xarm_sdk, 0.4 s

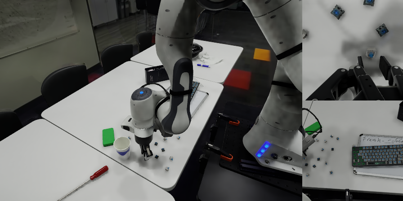R 423 182 23, 0 0 -100, -78 63 0, 34. Camera 154 567 689, 41 -68 -60, -87 -50 -2
arm.set_servo_cartesian([422.8, 182.4, 23.5, 179.9, -0.1, -128.9])
arm.set_gripper_position(330)

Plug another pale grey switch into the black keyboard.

arm.set_servo_cartesian([421.8, 181.4, 27.1, 180.0, -0.1, -128.9])
